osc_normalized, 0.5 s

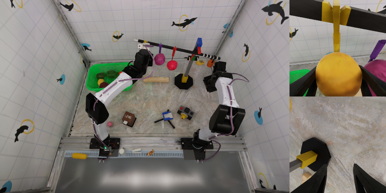R 347 -392 167, 41 -11 -91, -89 -29 -36, 37. L 475 20 343, 95 -13 -29, -13 -99 0, 54. Camera -177 1 945, 50 4 -87, 1 -100 -4

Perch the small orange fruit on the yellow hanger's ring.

[0.000, 0.000, 0.000, 0.000, 0.000, 0.000, 0.25, 0.002, -0.002, -0.001, 0.006, -0.001, 0.001, 0.00]
